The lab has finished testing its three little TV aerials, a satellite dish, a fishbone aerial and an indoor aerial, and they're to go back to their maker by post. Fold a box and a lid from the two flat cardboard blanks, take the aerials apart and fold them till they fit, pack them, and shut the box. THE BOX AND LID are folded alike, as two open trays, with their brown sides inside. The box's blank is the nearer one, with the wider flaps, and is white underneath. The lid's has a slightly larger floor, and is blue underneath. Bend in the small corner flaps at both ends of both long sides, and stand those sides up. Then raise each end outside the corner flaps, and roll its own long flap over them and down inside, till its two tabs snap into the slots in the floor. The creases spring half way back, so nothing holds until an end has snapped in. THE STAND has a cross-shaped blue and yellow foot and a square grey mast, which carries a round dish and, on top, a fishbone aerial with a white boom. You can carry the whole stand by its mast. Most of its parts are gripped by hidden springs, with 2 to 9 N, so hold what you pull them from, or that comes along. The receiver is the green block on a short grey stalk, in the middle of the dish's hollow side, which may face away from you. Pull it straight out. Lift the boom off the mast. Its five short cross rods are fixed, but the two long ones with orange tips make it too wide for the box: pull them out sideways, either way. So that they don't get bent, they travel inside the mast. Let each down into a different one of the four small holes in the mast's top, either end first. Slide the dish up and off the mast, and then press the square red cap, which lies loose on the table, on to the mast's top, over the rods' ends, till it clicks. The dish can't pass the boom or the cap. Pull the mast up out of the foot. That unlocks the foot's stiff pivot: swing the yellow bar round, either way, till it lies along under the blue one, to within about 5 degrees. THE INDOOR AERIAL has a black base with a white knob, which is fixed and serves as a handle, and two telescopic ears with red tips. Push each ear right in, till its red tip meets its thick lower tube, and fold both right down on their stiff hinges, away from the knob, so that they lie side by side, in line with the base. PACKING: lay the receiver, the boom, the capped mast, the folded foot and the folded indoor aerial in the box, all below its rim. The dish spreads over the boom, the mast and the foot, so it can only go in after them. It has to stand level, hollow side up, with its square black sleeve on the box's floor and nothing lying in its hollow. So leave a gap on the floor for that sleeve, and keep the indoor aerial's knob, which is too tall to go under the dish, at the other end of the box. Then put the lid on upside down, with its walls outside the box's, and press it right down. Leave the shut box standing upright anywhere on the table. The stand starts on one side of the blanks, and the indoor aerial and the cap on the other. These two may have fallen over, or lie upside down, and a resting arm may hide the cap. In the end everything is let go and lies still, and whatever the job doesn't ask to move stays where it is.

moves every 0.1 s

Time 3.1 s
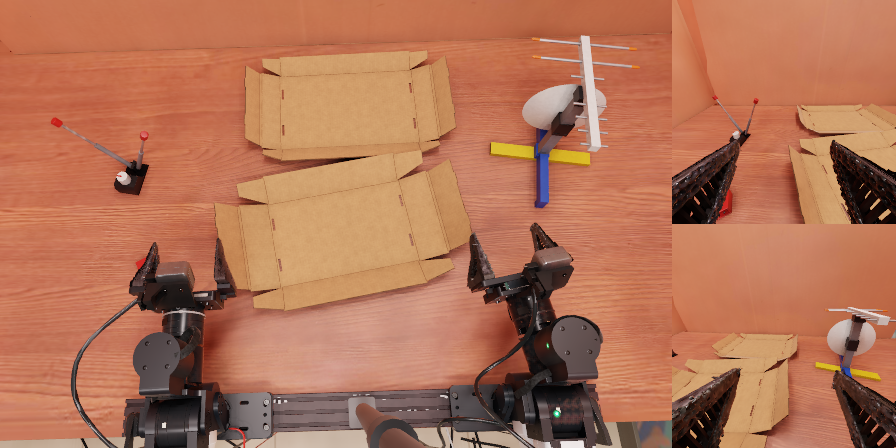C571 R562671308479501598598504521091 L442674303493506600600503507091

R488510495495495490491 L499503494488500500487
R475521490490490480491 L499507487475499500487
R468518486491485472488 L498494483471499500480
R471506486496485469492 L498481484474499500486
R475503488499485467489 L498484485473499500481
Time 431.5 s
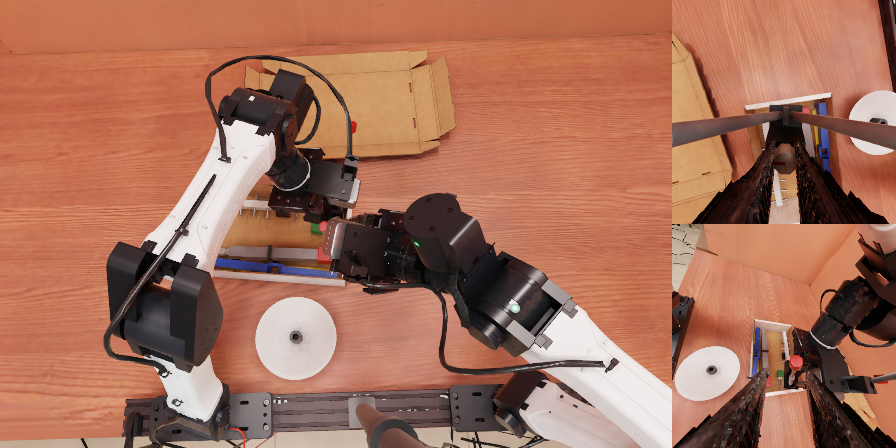C571 R497653300422549538518461590036 L493684323534593489476498403020

R492494508 L500499502
R493493507 L500499502
R493492507501500503500 L500499502
R492493508 L500499502
R491494507 L500499502
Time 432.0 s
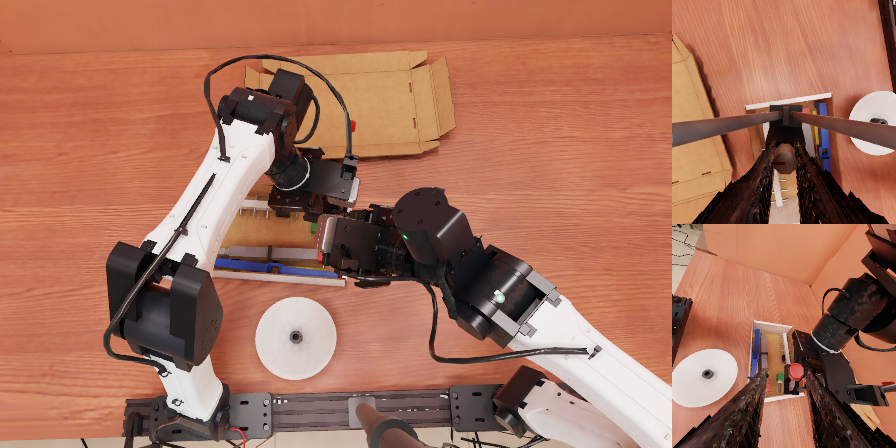C571 R495654302421549537518461590036 L493684324534593489477498403020

R491494507
R492493506
R495492505
R496490504
R497490504
R497490504
R497490503
R497490503
R497490503
R497490503
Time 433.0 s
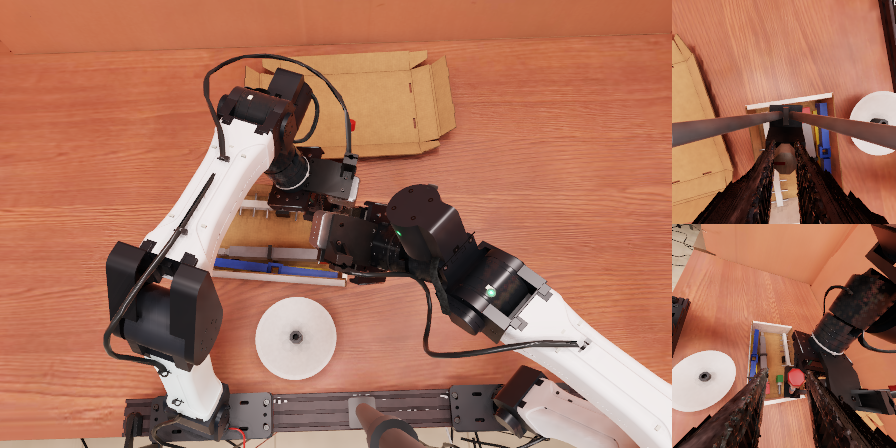C571 R494655303421549537518462591036 L493684324535593490477498403020

R497490503
R497492503
R498496502
hold
hold
R500499501500500500495
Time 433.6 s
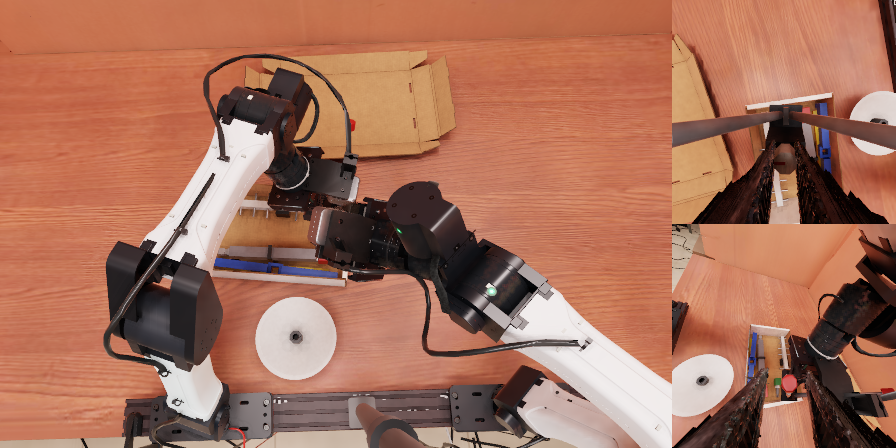C571 R493653304420548538519461590035 L493684324535593490477498403020

R500499501500500500495
R500499500500500500494
R500500500500500500494
R500500500500500500494
R500500500500500500494
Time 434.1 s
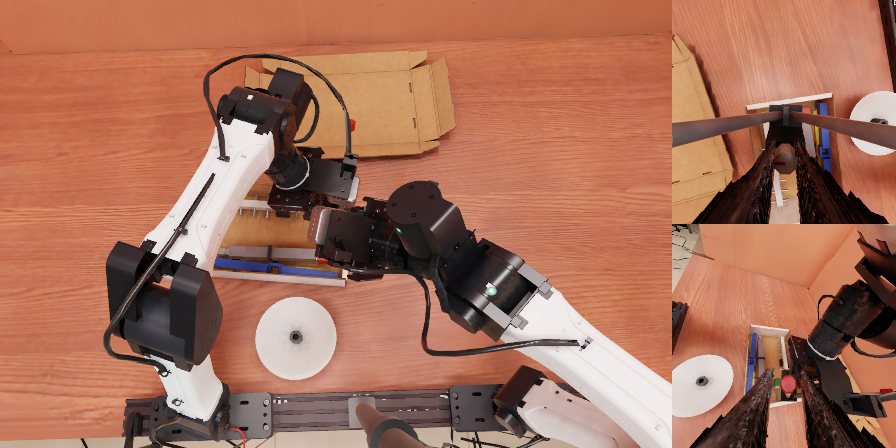C571 R493653304420547538519461590024 L493684324535593490477498403020

R500500500500500500494
R500500500500500500494
R500500500500500500494
R500500500500500500494
R500500500500500500494
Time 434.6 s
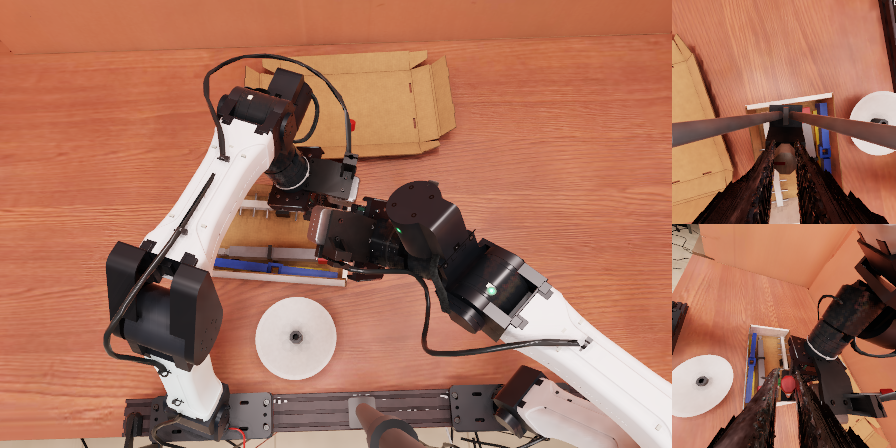C571 R493653304420547538520461590014 L493684324535593490477498403020

R500500500500500500495
R500500500500500500495
R500500500500500500495
R500500500500500500495
R500500500500500500507
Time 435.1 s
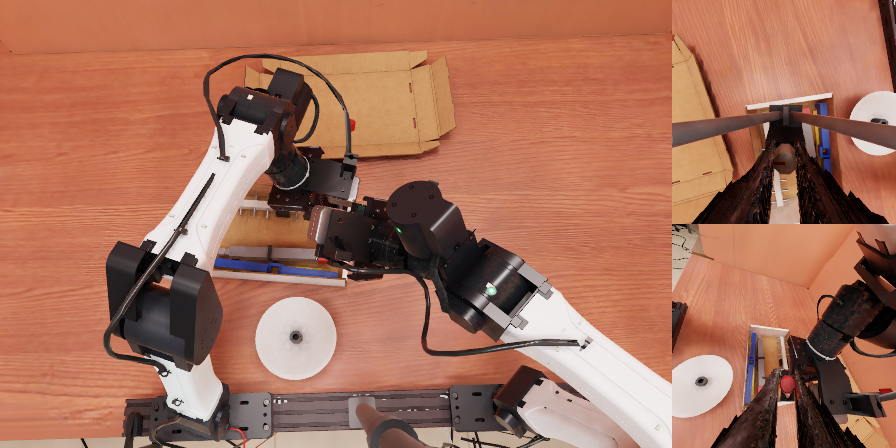C571 R493653304420547538520461590012 L493684324535593490477498403020

hold
hold
hold
R501509503
R502518507
R503527509
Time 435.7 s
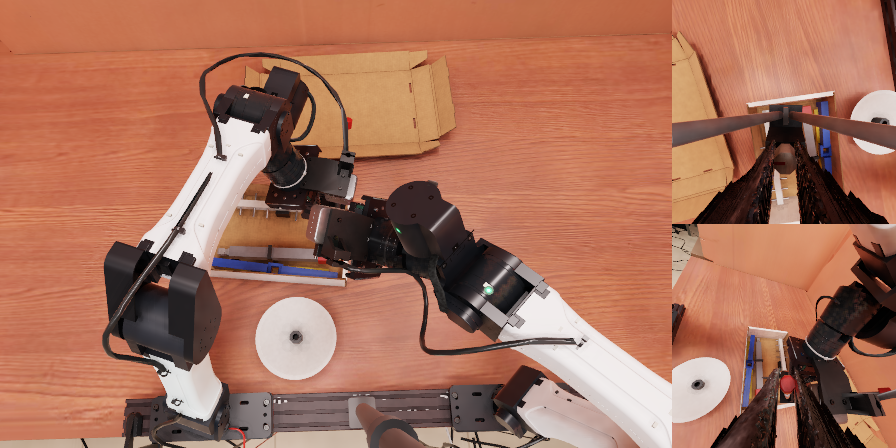C571 R492653305419545538520460589012 L491684325535593490478498403020

R505535509 L502501498
R508542510498499496500 L505499497
R508544511498499496500 L505499497
R508542510498499496500 L505499497
R508538508498499496500 L505498497
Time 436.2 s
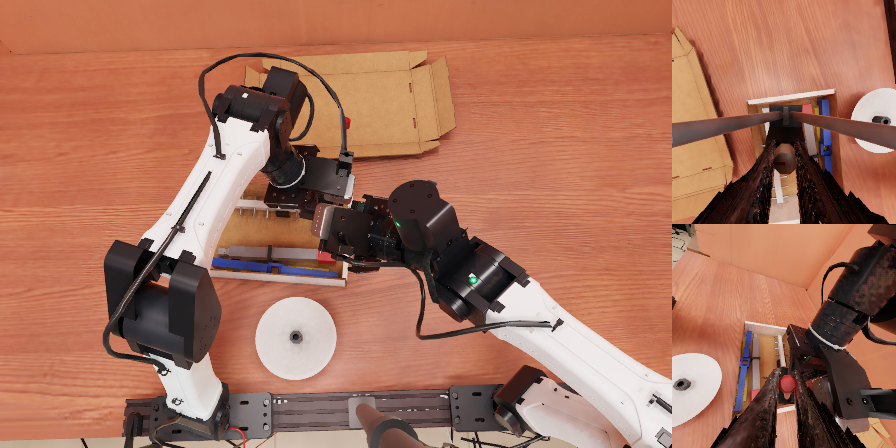C571 R492662309418544538520460589012 L491684325534593490478498402020

R507534506498499496500 L505498497
R507528503498499496500 L505498497
R507526502498499496500 L505498497
R507525502498499496500 L505498497
R507526502498499496500 L505498497
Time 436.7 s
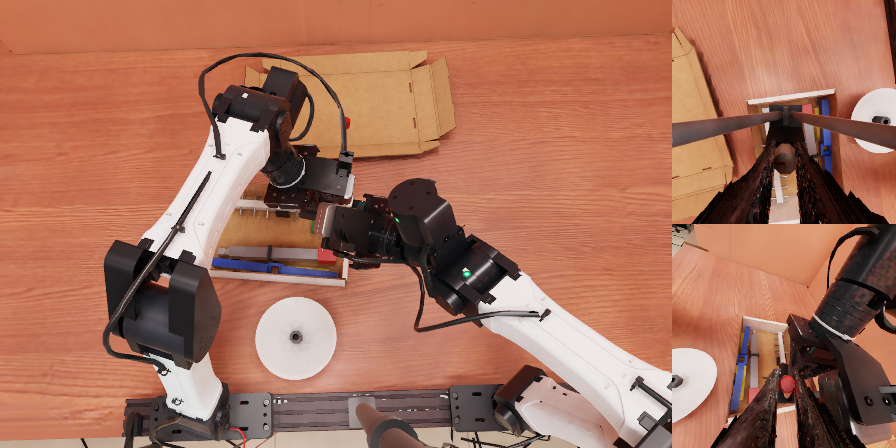C571 R493667311418544537519460589012 L491684325534594490478498402020

R507526502498499496500 L505498497
R507526502498500497500 L505499497
R507526502498500497500 L505498497
R507523500498500497500 L505498497
R506520499498499496500 L505498497
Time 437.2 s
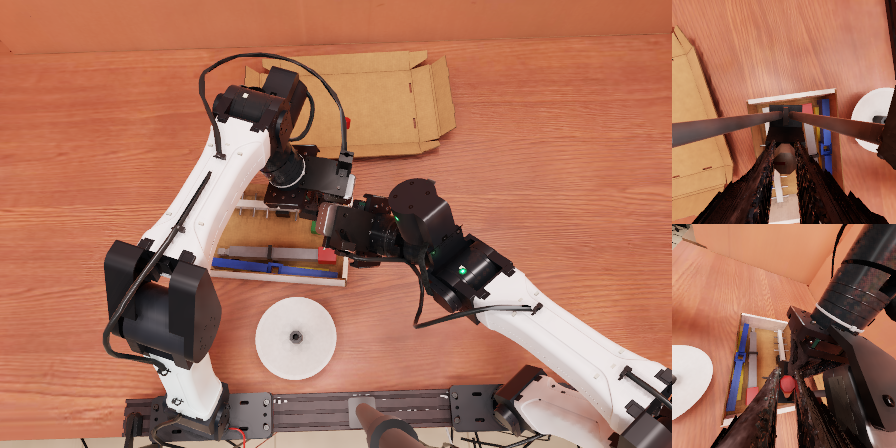C571 R493670312418544538519460589012 L491685325534594490478498402020

R506519498498499496500 L505498497
R506519498498499496500 L505498497
R506519499498500496500 L505498497
R506519499498500496500 L505498497
R506519498498500496500 L505498497
R506518499498500496500 L505498497
R516515495498500496500 L505498497
R526512491498500496500 L505498497
R535514490498500497500 L504498498
R538517491499500497500 L498499501
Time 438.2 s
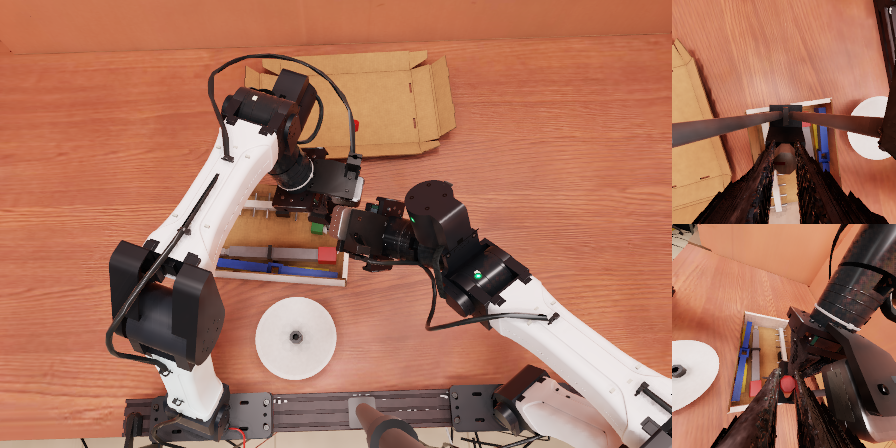C571 R498669310417543536519460590012 L495684323537592488477497403020

R538525495499500496500 L491500504
R539533498498501495500 L487502506503499503490
R539541502498502494500 L484503507503499505490
R538548504497503493500 L483503505502499505490
R529545504496504492500 L483502504502499505490
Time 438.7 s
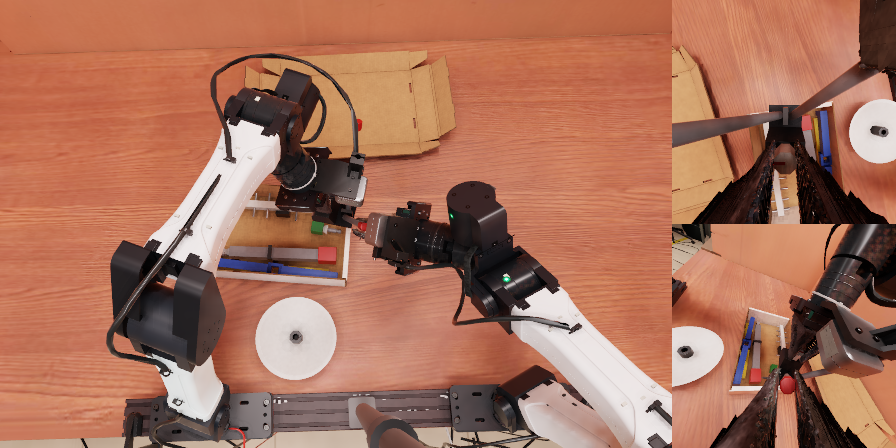C571 R507671310414538533516458589013 L496684324537592489476498403020

R527548506495506491500 L485502503501499504490
R525550508495507491500 L487501503
R526551508494507491500 L488500502
R524547507494508491500 L491499501
R522546507494508491500 L493498500
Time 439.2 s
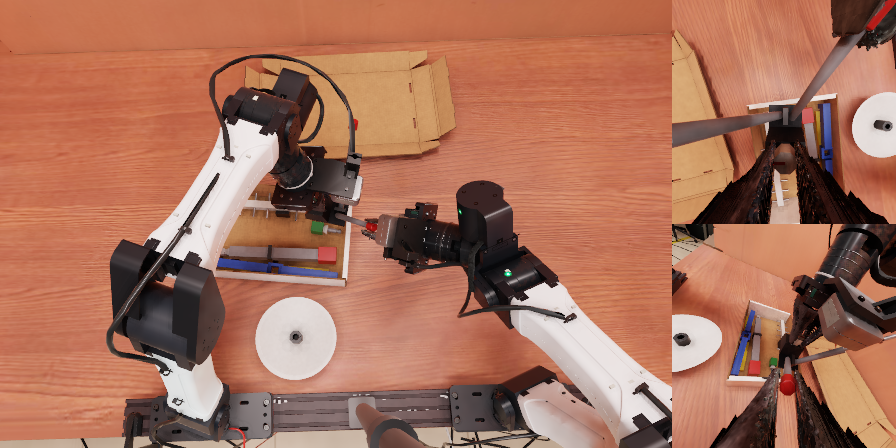C571 R510676311413538532514457589013 L493685325533594491478498402020

R520545506494508491500 L495497499
R520544506493508491500 L497497498499501497490
R519543505494508492500 L499496497499502496490
R518541505494507492500 L501496496499502496490
R518540504494507492500 L502496495499502495490
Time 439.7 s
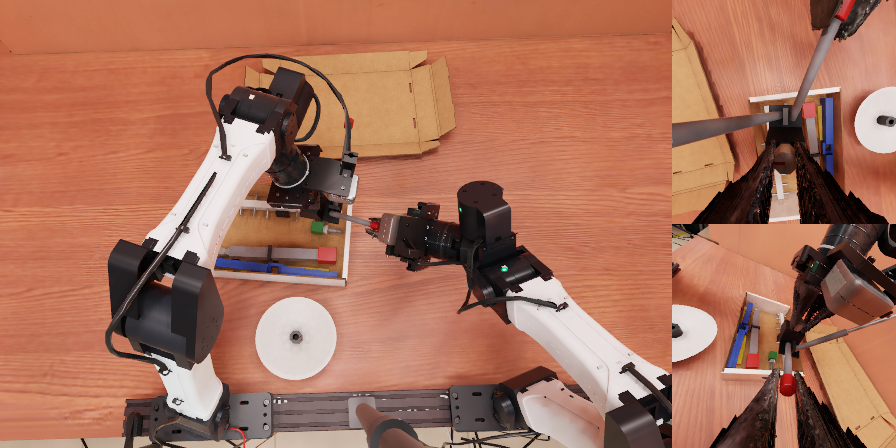C571 R512681314414539533515458589013 L491685326530595492480499402020

R516537503495506492500 L504495495498503495490
R515533501495506493500 L505495494498503494490
R513528499496505494500 L505495494498503494490
R512525499496505494500 L505495494498502494490
R511524498496504494500 L505495494498502494490
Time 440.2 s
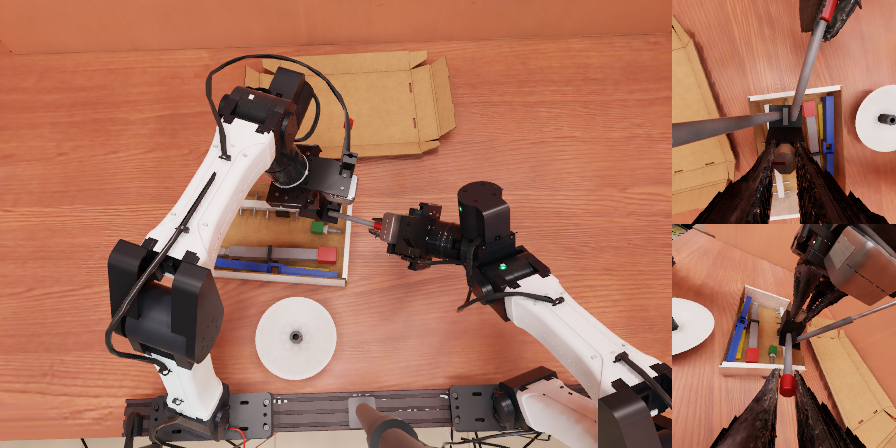C571 R514684315415541534516459590013 L491686326530595493479499402020

R511523498496504494500 L505495494498502494490
R511523498497504494500 L505495494498502494490
R511523498497504494500 L505495494498502494490
R511523498496504494500 L505495494498502494490
R509519498497503495509 L505495494498502494490
R507515497498502496500 L505495494498502495490
R505511496499501497514 L505495494498501495490
R503507496499500498511 L505496494498501495490
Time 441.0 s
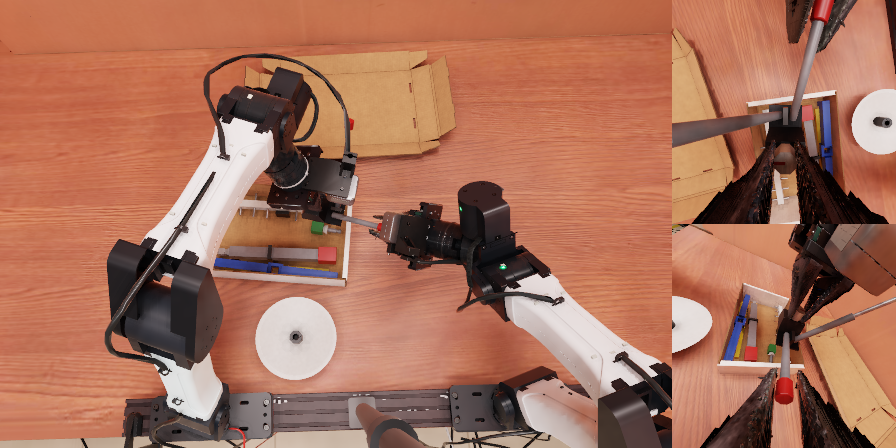C571 R514684315416542535517459589022 L493685324535593489477498403020

R501503495500499499516 L501497498
R500498494500498500511 L492500503502498503490
R513497491500498500506 L488502505502498505490
R526495488 L486503505502497506490
R530484494498498502500 L486503505503497507490
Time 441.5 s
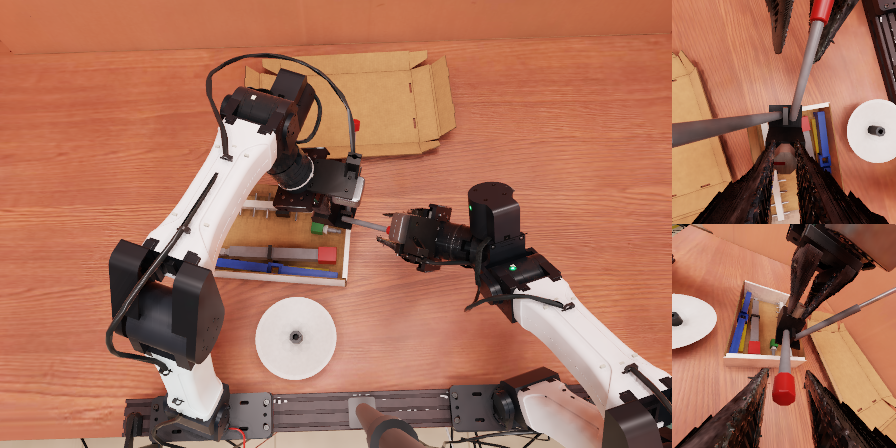C571 R519684314417544535518462591035 L496683323540591487475497403020

R527478498494497503500 L486503506503497507490
R512461513485497505500 L485503506503497507490
R500448525479497508500 L485503506503497507490
R494444534475498509500 L485503506503497507490
R494446534471500510500 L485503506503497507490
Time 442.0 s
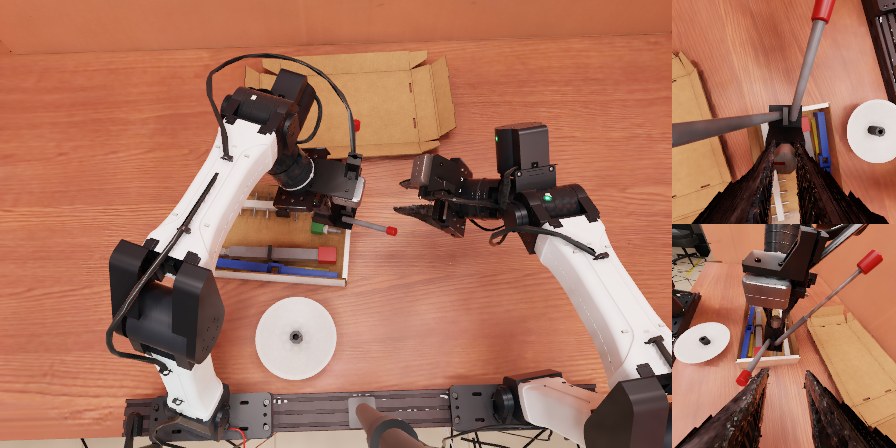C571 R523668322416550520519493598035 L496683323540591487474497403020

R495447534469502510500 L485503506503497507490
R495446535468503510500 L485503506503497507490
R491451534468503510500 L487503505503497506490
R488456534468503510500 L490502504502498505490
R479477523479503508500 L492503502500498504490
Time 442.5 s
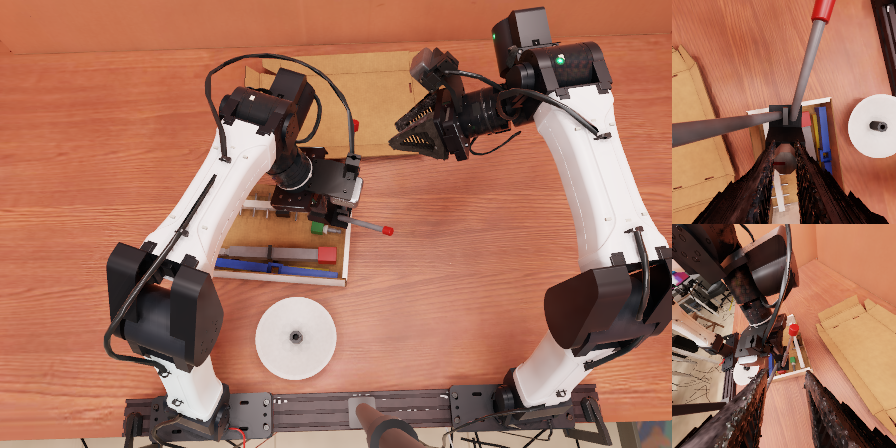C571 R519649337413549501523537590035 L494683323537592489475499403020

R471494515490502507500 L493504502500498503490
R477500502493501505500 L494503503500498502490
R486502494491500503500 L495503502500498502490
R496504495492500502500 L495503502
R498504496495500502500 L495503502500498502490
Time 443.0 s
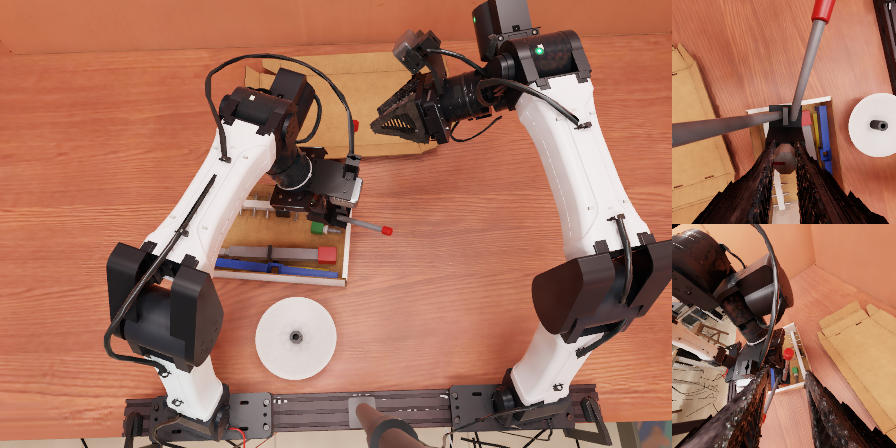C571 R513647340412547502524541588035 L494683323536593489475499403020

R498504497496499502500 L495503502
R499504496496499502500 L495503502
R498504496496499502500 L495503501
R498504496496499502500 L496503501
R499504496496499502500 L498502500
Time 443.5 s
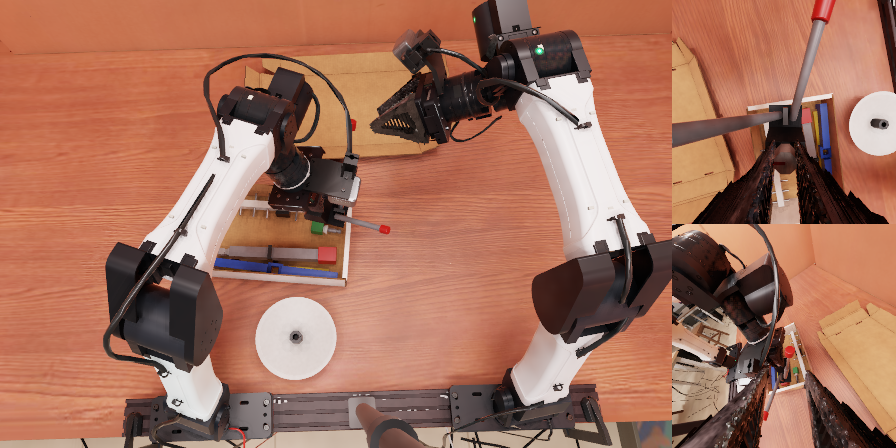C571 R513647340412547502524542587035 L493684324535593490476499403020

R498504496496499502500 L499502499
R498504496497499502500 L499502499
R498504496497499502500 L499502499
R499504496497499502500 L499502499
R499505495496499502500 L499502499
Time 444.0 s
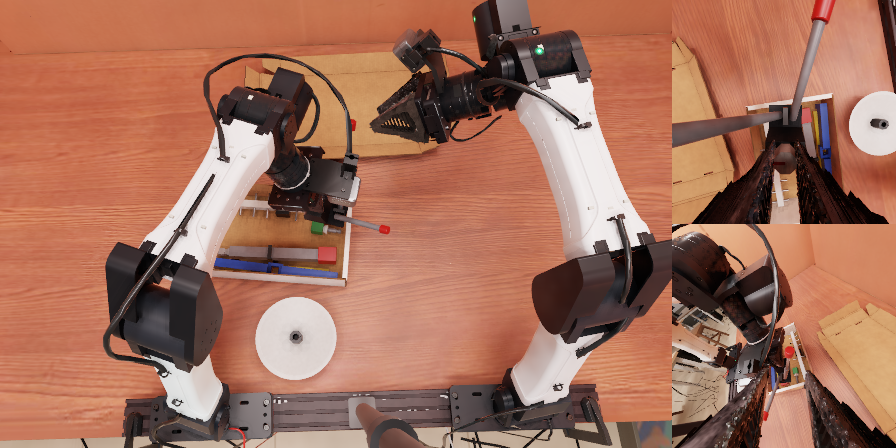C571 R513647341412547502524542587035 L493684324535593490476498403020

R499505495497498502500 L499502499
R499505495496498502500 L499502499
R499505495497499502500 L499502499
R499504496497499502500
R499505495496498502500
R499505495496498502500
R499504495497498502500
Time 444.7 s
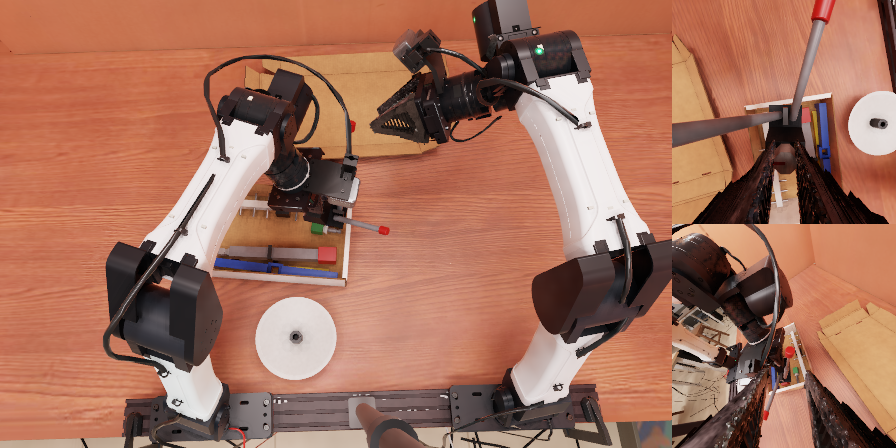C571 R513647340412547502524542587035 L493684324535593489476498403020

R498504496497499502500
R498504496497499502500
R499504496497499502500
R499504495497498502500
R499504495497498502500
R491509496497498502500
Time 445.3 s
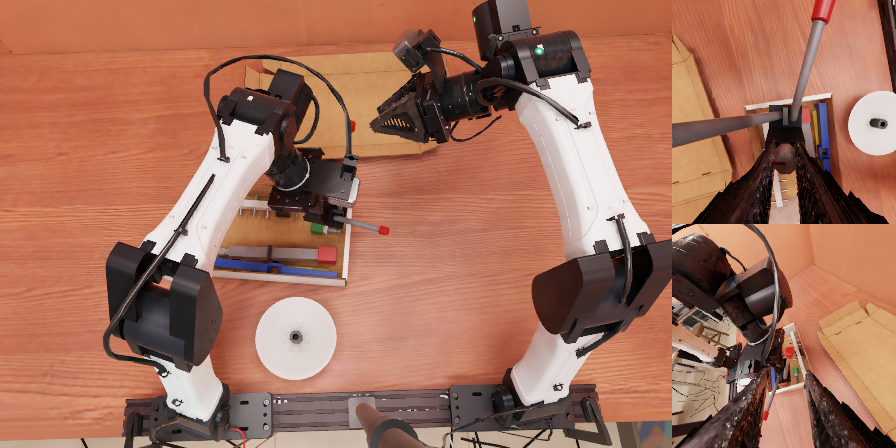C571 R513647341412547502524542588035 L493684324535593489476498403020

R483513496496498502500
R485514494495498502500
R486515492493498501500
R488515495494499501500
R486515495495499501500
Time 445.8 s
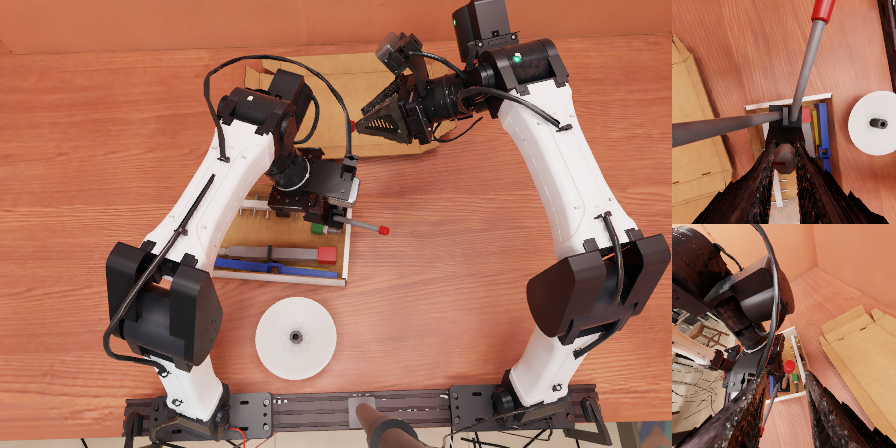C571 R507649342411545501522541589035 L493684324535593489476498403020

R490515494494499500500
R493513493494499499500
R493513495495499499500
R492514495495499500500
R491515496495499500500
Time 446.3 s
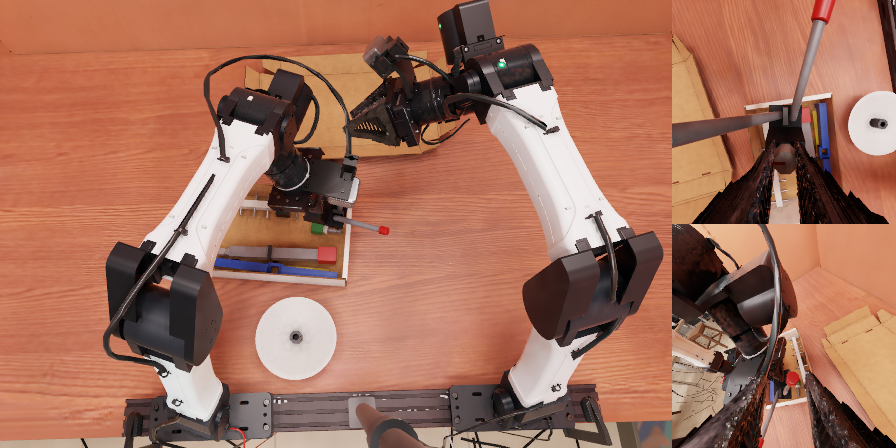C571 R503651341411545500521542588035 L493684324535593489476498403020

R492517495494499499500
R493517495494499499500
R496517496495499499500
R498516496495499499500
R499515496495499499500
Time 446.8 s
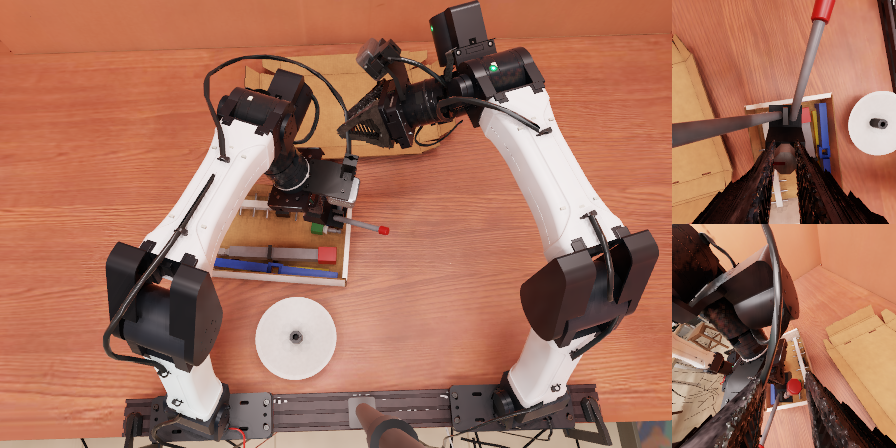C571 R502651341411545499521542588035 L493684324535593489476498403020

R499514496495499499500
R499514496495499499500
R499514496495499499500
R499513496495499499500
R499513496495499500500
R499513496495499500500
R499512495495499500500
R499512496496499500500
R499512495496499500500
R499512495496499499500
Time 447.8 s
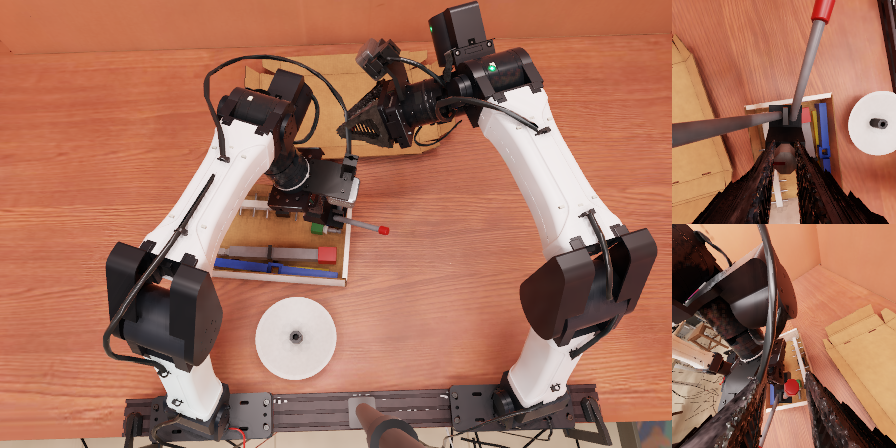C571 R502652341411545499521543588035 L493684324535593489476498403020

R499512495495499499500
R499511495496499499500
R499511495496499500500
R499511495496499500500
R499511495496499500500
R500511494495499500500
R500511494496499500500
R499511494496499500500
